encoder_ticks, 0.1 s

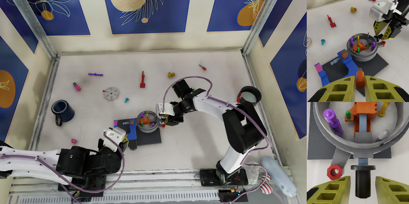R joints 29 97 58 -34 -30 -61, 262 -68 69, -2 55 -83, 100 7 3, 26. L joints -94 41 37 -45 -52 -43, 122 110 205, 75 -45 -48, -51 -86 0, 8. Camera -175 -7 977, 51 0 -86, -3 -100 -1
2376,3147,2706,1662,1711,1355,26,981,2516,2466,1535,1459,1564,8

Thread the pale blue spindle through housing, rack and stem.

2376,3123,2738,1605,1711,1354,27,981,2516,2466,1535,1459,1564,0
